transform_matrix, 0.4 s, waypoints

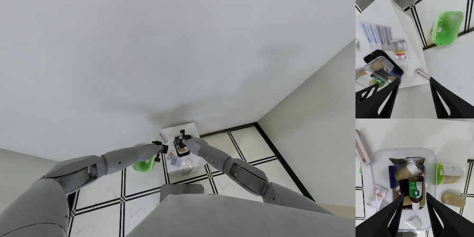R 520 -7 103, 29 8 -95, 29 -96 1, 49. L 439 189 139, 20 -6 -98, 20 98 -1, 68. Base. Camera 160 58 1074, 54 -1 -84, 0 -100 0
right matrix: 0.912 0.292 0.288 0.520 0.280 -0.957 0.081 -0.007 0.299 0.007 -0.954 0.103; gripper: 0.049
left matrix: -0.958 0.203 0.203 0.439 0.196 0.979 -0.055 0.189 -0.210 -0.013 -0.978 0.139; gripper: 0.068
base: 0.000 0.000 0.000

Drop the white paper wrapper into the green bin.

right matrix: 0.900 0.337 0.276 0.514 0.325 -0.942 0.087 -0.018 0.289 0.011 -0.957 0.130
left matrix: -0.938 0.300 0.176 0.422 0.292 0.954 -0.069 0.146 -0.189 -0.014 -0.982 0.138; gripper: 0.067
